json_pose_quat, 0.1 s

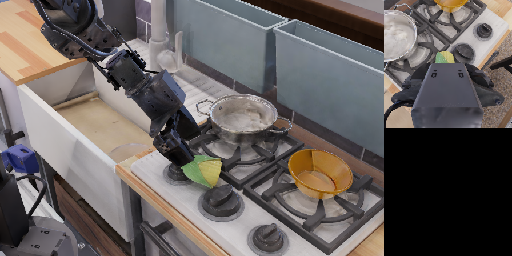R 240 53 67, 38 -47 -80, -73 -68 4, 52. Camera -59 -317 432, 52 62 -58, 77 -64 0
{"arm": {"position": [0.240, 0.053, 0.067], "rotation": [0.147, 0.871, -0.374, 0.283], "gripper": 0.052}}

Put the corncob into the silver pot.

{"arm": {"position": [0.239, 0.058, 0.066], "rotation": [0.141, 0.867, -0.381, 0.290], "gripper": 0.053}}
